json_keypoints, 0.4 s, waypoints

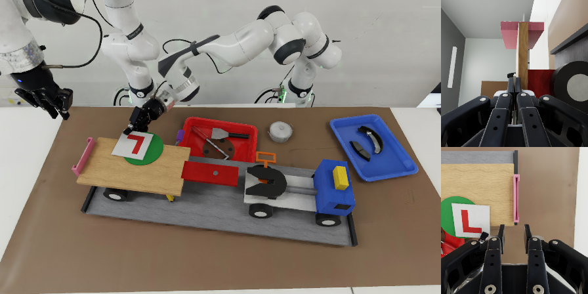R 540 -478 387, 0 -1 -100, -15 -99 1, 28. L 443 -367 187, 83 -56 0, -1 -2 -100, 4. Camera 1029 -78 907, -58 5 -81, 4 100 3
{"right": {"points": [540.0, -477.6, 507.3, 543.3, -454.7, 387.1, 536.1, -502.1, 387.5]}, "left": {"points": [343.2, -299.6, 186.2, 442.6, -366.8, 174.9, 442.8, -366.3, 198.6]}}

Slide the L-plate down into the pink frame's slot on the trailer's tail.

{"right": {"points": [540.0, -477.7, 507.3, 543.4, -454.9, 387.1, 536.2, -502.0, 387.4]}, "left": {"points": [332.7, -302.3, 214.4, 433.8, -367.2, 206.5, 433.0, -367.7, 226.5]}}
